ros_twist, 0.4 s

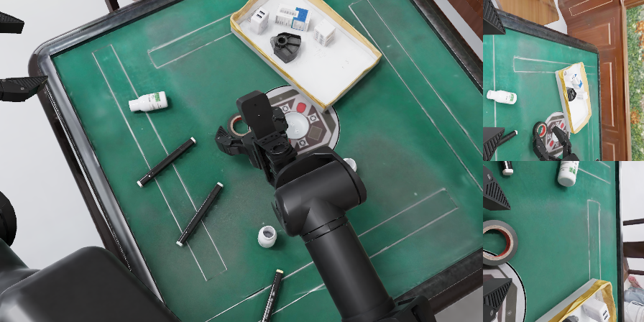R 468 190 30, 25 66 -71, 94 -34 1, 88. L 265 456 254, 76 -27 -59, -36 -93 -3, 108. Camera 166 -80 968, 24 21 -95, 67 -74 0

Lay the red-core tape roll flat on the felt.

right_twist: {linear: {x: -0.001, y: 0.001, z: -0.028}, angular: {x: 0.00, y: 0.01, z: 0.00}}
right_gripper: {position: 0.088}
left_twist: {linear: {x: 0.000, y: 0.000, z: 0.000}, angular: {x: 0.00, y: 0.00, z: 0.00}}
left_gripper: {position: 0.108}
